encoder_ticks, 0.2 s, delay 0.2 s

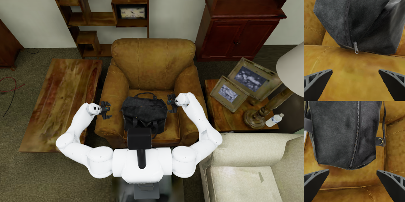R joints -43 -42 41 -84 -8 13 67, 513 -190 491, 28 39 -88, 95 5 32, 87. L joints 46 -32 -27 -71 -9 -2 -45, 506 297 413, 38 -41 -83, -92 -13 -36, 87. Camera -177 -36 1755, 50 -1 -87, -1 -100 1
1555,1571,2516,1095,1954,2191,2806,87,2571,1687,1737,1238,1941,2027,1536,87

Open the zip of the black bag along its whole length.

1555,1571,2516,1095,1954,2191,2806,87,2569,1685,1736,1238,1939,2026,1533,88
